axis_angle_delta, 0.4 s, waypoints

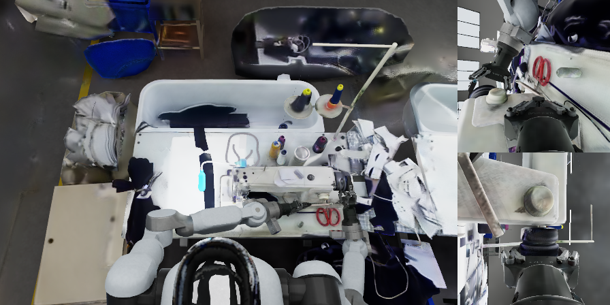R 422 -482 165, 93 11 34, -34 0 94, 82. L 336 -357 52, 23 -86 -45, -20 41 -89, 0. Camera 7 -23 1416, 39 1 -92, 0 -100 -1

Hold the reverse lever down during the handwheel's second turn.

right position: 0.0 -0.1 0.1; rotation: 0.01 1.00 -0.03 15.6; gripper: 10.2
left position: -0.3 0.1 -0.6; rotation: 0.90 0.41 -0.10 0.8
